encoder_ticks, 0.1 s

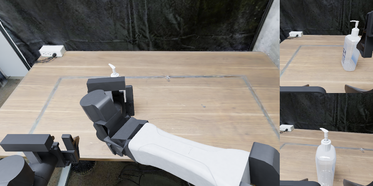R joints 54 113 88 4 46 16, 412 120 202, 96 9 -26, 10 -100 0, 73. L joints 5 34 18 5 5 1, 285 262 175, 98 1 -18, 1 -100 0, 74. Camera 38 21 643, 69 3 -73, 2 -100 -2
2661,3337,3050,2089,2576,2227,73,2107,2435,2257,2107,2104,2057,74

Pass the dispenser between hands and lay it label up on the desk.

2654,3363,3063,2099,2581,2228,73,2112,2444,2234,2104,2109,2060,74
